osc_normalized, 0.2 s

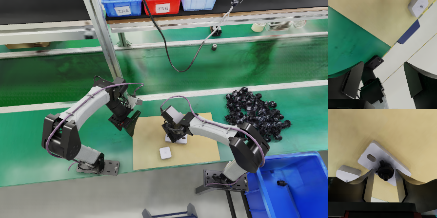R 184 -54 42, 25 20 -95, 64 -77 1, 45. L 154 184 135, -23 -42 -88, -44 -76 48, 86. Camera -149 -7 947, 47 3 -88, 10 -100 2

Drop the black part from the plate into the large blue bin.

[0.000, -0.002, -0.005, 0.000, 0.000, 0.000, -0.01, 0.000, 0.000, 0.000, 0.000, 0.000, 0.000, -1.00]
